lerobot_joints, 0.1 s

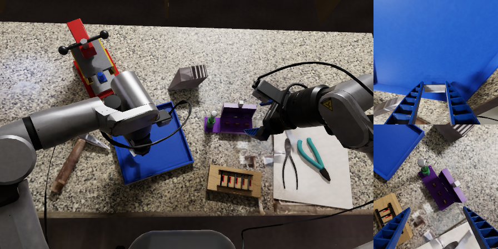R joints -92 -91 70 -94 62 -74 60, 432 -259 158, 24 36 -90, 83 -56 1, 97. L joints -114 46 -99 -85 -63 -82 -95, 373 102 46, -12 11 -99, -79 -61 3, 39. Camera 156 -12 848, 34 -6 -94, -1 -100 6
{"right_j1.pos": -92.5, "right_j2.pos": -91.4, "right_j3.pos": 69.9, "right_j4.pos": -94.5, "right_j5.pos": 62.1, "right_j6.pos": -73.7, "right_j7.pos": 60.5, "right_grip.pos": 95, "left_j1.pos": -113.8, "left_j2.pos": 45.7, "left_j3.pos": -99.2, "left_j4.pos": -85.5, "left_j5.pos": -63.4, "left_j6.pos": -82.0, "left_j7.pos": -94.7, "left_grip.pos": 38}

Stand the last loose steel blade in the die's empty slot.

{"right_j1.pos": -92.5, "right_j2.pos": -91.4, "right_j3.pos": 69.9, "right_j4.pos": -94.5, "right_j5.pos": 62.1, "right_j6.pos": -73.7, "right_j7.pos": 60.5, "right_grip.pos": 96, "left_j1.pos": -111.7, "left_j2.pos": 52.7, "left_j3.pos": -95.0, "left_j4.pos": -96.9, "left_j5.pos": -64.6, "left_j6.pos": -70.5, "left_j7.pos": -92.8, "left_grip.pos": 33}
